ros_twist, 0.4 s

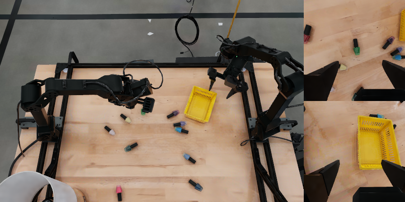R 177 -286 87, -47 34 -81, 36 92 18, 80. L 102 75 126, 21 -23 -95, -32 -94 16, 80. Camera -294 1 1034, 41 1 -91, 0 -100 -1

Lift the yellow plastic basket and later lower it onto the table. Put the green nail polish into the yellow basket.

right_twist: {linear: {x: 0.000, y: 0.000, z: 0.000}, angular: {x: 0.00, y: 0.00, z: 0.00}}
right_gripper: {position: 0.080}
left_twist: {linear: {x: 0.033, y: -0.044, z: -0.098}, angular: {x: 0.28, y: 0.09, z: 0.31}}
left_gripper: {position: 0.080}
